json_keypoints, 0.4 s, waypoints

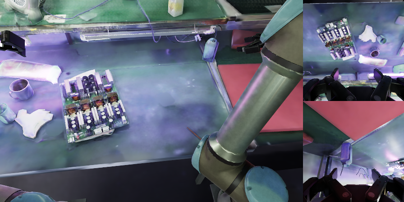R 635 -489 185, 56 62 -56, -72 69 4, 87. L 372 356 430, 50 -2 -87, 4 100 -1, 87. Camera -115 14 807, 60 -7 -80, -11 -99 0
{"right": {"points": [568.2, -563.2, 251.4, 674.0, -526.5, 182.5, 596.6, -452.2, 186.9]}, "left": {"points": [312.3, 358.3, 533.8, 373.6, 409.0, 429.2, 369.9, 302.1, 429.9]}}

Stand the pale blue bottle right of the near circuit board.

{"right": {"points": [650.8, -582.4, 172.6, 752.0, -523.2, 113.2, 663.1, -463.3, 118.3]}, "left": {"points": [312.3, 358.3, 533.8, 373.6, 409.3, 429.3, 369.8, 301.7, 429.9]}}
